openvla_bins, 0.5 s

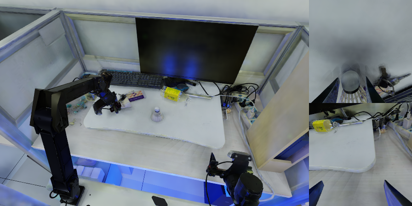R 276 220 652, 3 -48 87, 98 18 7, 88. L -196 18 878, 26 45 85, -47 -71 52, 38. Camera 686, -1 -67 -74

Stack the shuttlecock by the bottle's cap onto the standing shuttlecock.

128 128 128 128 128 128 255 128 128 128 128 128 128 109
